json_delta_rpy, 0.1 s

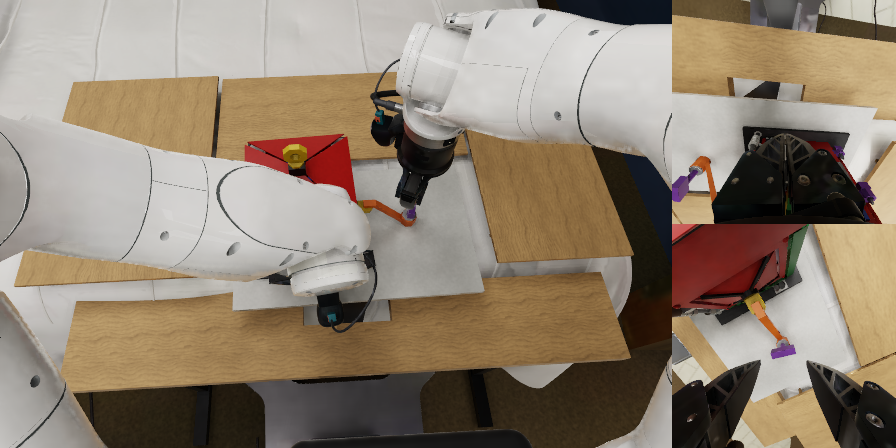R 436 -111 152, 0 0 -100, 90 -43 0, 56. L 315 50 101, 20 3 -98, -14 99 0, 0. Camera 89 34 735, 44 -2 -90, -4 -100 0

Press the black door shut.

{"left": {"position": {"x": 2.6, "y": 1.3, "z": 0.1}}}
